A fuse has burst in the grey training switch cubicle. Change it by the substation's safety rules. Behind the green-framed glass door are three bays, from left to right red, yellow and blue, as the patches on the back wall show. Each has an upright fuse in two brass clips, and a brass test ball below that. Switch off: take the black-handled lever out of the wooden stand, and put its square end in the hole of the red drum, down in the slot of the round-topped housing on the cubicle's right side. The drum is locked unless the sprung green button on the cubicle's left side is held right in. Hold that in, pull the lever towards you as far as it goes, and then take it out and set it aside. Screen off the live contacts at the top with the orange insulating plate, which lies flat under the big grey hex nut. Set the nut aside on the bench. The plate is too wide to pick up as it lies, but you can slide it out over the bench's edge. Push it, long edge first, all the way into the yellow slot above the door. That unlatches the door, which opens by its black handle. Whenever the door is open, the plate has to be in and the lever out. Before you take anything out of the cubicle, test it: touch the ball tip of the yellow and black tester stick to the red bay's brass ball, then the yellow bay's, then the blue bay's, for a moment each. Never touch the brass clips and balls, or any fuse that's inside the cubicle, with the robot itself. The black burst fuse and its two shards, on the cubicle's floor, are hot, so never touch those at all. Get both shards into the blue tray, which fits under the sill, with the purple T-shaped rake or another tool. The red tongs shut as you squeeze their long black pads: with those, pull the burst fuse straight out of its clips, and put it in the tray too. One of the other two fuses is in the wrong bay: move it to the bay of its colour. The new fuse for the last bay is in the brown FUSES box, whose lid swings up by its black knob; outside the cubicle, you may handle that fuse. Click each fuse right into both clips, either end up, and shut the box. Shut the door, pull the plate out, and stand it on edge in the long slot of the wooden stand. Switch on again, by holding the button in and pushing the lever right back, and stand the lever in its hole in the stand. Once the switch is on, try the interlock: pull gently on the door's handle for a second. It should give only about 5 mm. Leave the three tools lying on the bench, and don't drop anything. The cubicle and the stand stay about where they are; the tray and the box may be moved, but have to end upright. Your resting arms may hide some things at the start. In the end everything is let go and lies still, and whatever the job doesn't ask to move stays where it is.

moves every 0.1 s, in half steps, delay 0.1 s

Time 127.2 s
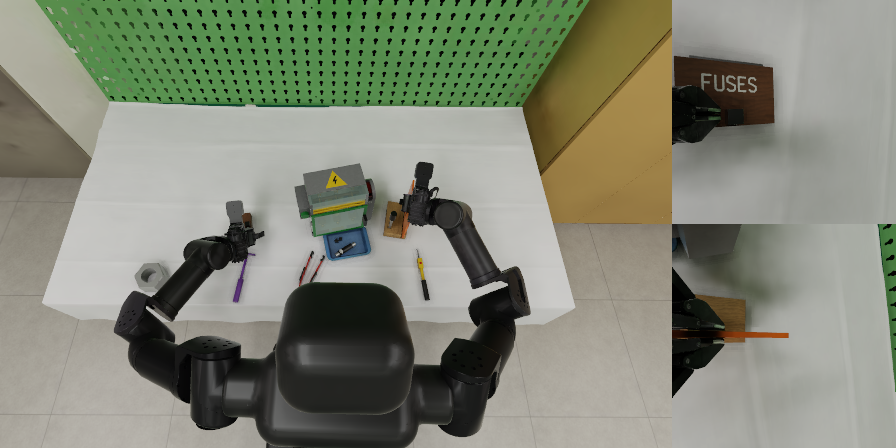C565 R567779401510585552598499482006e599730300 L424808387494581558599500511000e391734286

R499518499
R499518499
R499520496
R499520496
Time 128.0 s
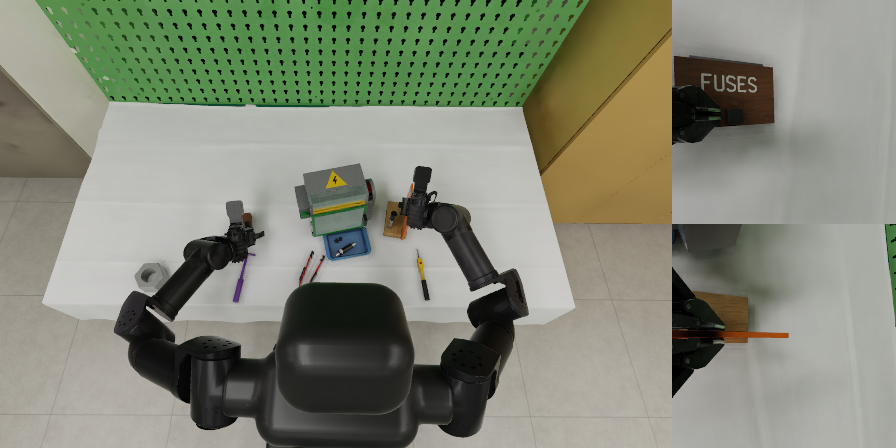C565 R567784401510585553598499482006e598732299 L424808387494581558599500511000e391734286

R499512496
R500508497
R499504499
R499504499
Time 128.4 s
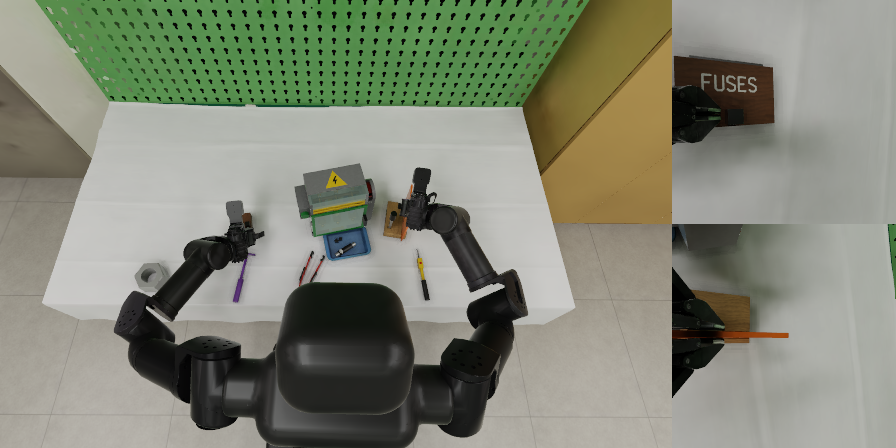C565 R567785401510585552598499482006e598732299 L424808387494581558599500511000e391734286

R499504499
R499504499
R499504499
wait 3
R500500500500500500519 L501470499
R500500500500500500519 L503436497
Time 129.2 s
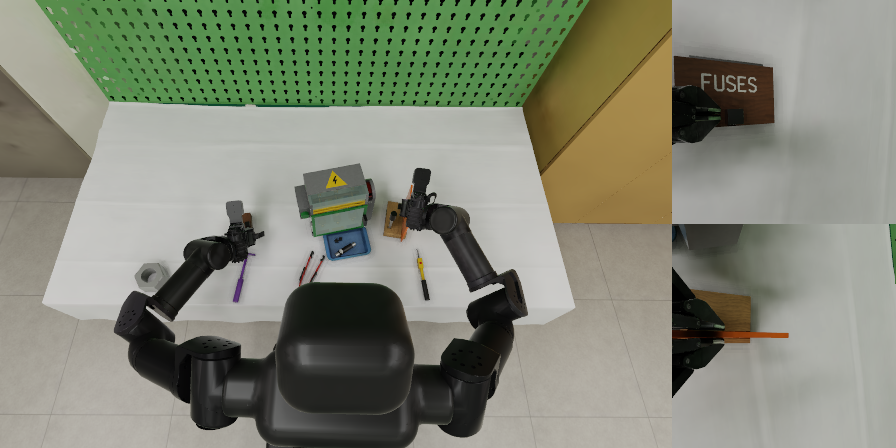C565 R567786401510585552598499483007e598732299 L425808387494582557599500511000e390733286

R495474483500500500515 L524396494
R491448465 L545380484
R458450444519500497506 L574392466
R427468428536500492505 L589406455
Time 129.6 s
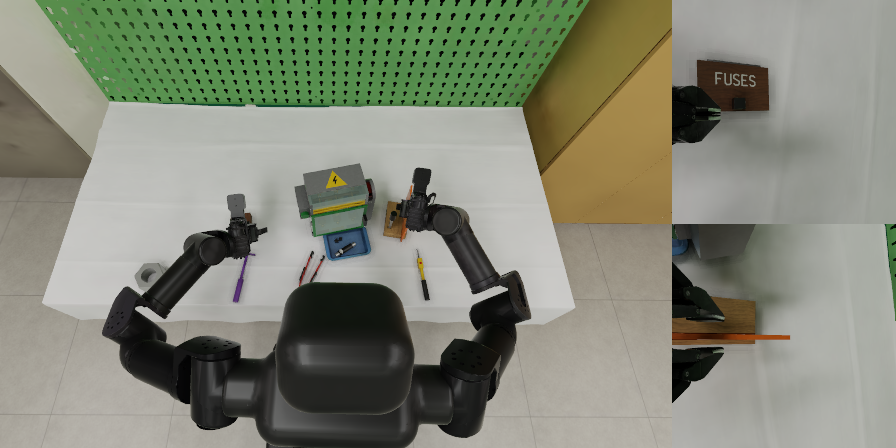C565 R565779397511583555598499481024e600733296 L431790383493582556599500512000e387730285

R415498423533496495507 L602418449506502500500
R431508438526498496500 L606420451510504499500
R466508466511500498500 L611440468528508499500
R484508482 L613458482547508501500
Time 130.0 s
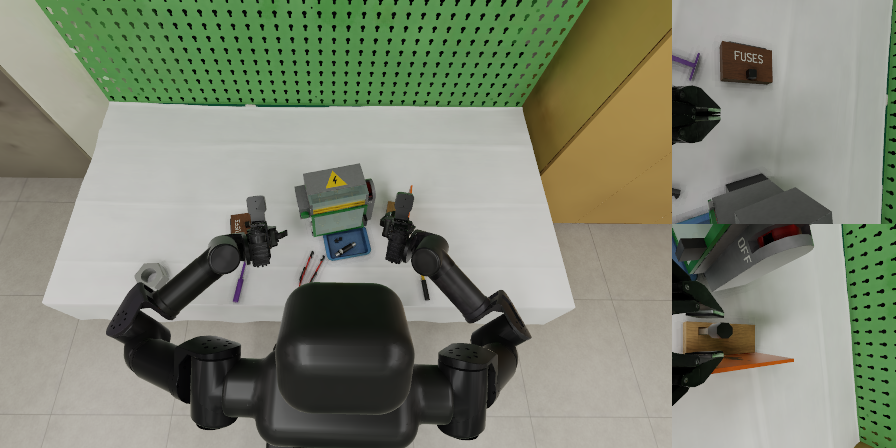C565 R550777384514569571598499482031e601742284 L452771374492575566599501511000e391734285

L607488485555510502500
L600504491559512500500
L585516490554512500500
L581520492550510501500
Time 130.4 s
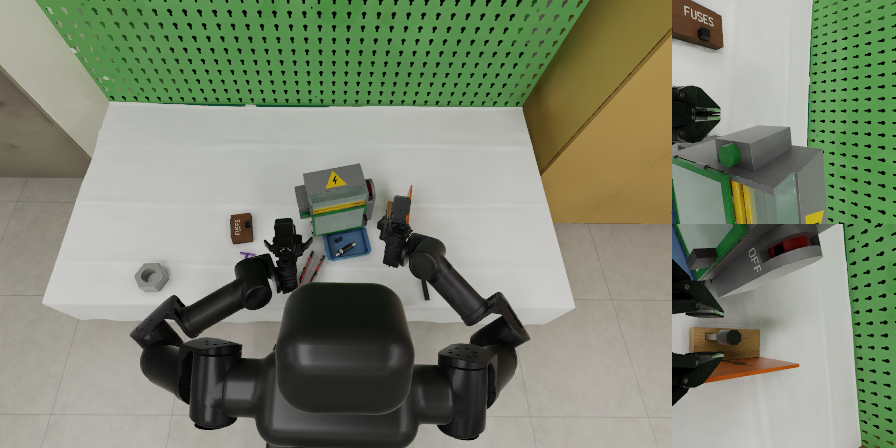C565 R550776384514569571598499482031e600743283 L469767375495542591600500505000e398744281

L560518495537506502500e548548473
L547520495524506500500
L521510500513502499500
L506510497
